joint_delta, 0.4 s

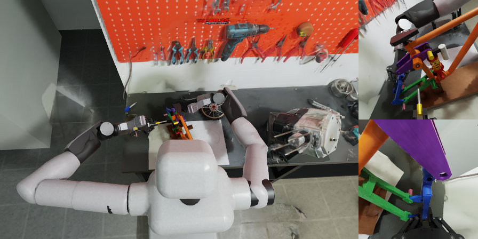R joints 51 22 -49 -53 5 -35 60, 530 27 97, 7 90 -43, 73 25 63, 9. L joints -81 81 105 -115 -42 -6 -28, 398 135 156, 37 -78 -50, -91 -20 -36, 10. Camera -117 42 1152, 47 -3 -88, -5 -100 1

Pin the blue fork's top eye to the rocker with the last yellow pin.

R500500500500500500500491 L543452404498499557552490
